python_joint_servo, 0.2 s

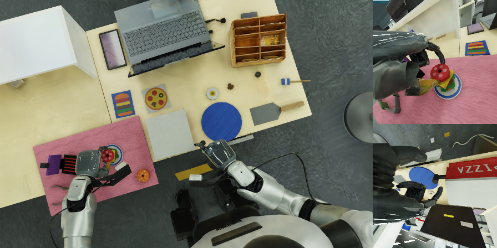R joints -5 0 44 -96 74 15 29, 279 -5 97, 18 30 -94, 94 22 25, 71, tips 23 94 133, 19 171 137, 2 107 74, -20 110 78, -39 109 74. L joints -27 44 -38 -77 -31 -10 -5, 398 348 78, -1 -18 -98, -100 5 0, 46, tips 55 -106 118, 62 -159 129, 28 -105 68, 7 -114 72, -12 -119 68. Camera 348 44 1263, 6 -2 -100, -34 -94 0
right.servo_j([-0.088, 0.006, 0.760, -1.680, 1.298, 0.254, 0.511])
right.gripper.move(0.071)
right.move_thumb(0.023, 0.094, 0.133)
right.move_index(0.019, 0.171, 0.137)
right.move_middle(0.002, 0.107, 0.074)
right.move_ring(-0.020, 0.110, 0.078)
right.move_little(-0.039, 0.109, 0.074)
left.servo_j([-0.479, 0.774, -0.664, -1.352, -0.546, -0.170, -0.084])
left.gripper.move(0.046)
left.move_thumb(0.055, -0.106, 0.118)
left.move_index(0.062, -0.159, 0.129)
left.move_middle(0.028, -0.105, 0.068)
left.move_ring(0.007, -0.114, 0.072)
left.move_little(-0.012, -0.119, 0.068)

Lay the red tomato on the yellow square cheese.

right.gripper.move(0.073)
left.servo_j([-0.479, 0.769, -0.667, -1.345, -0.550, -0.165, -0.085])
left.gripper.move(0.050)
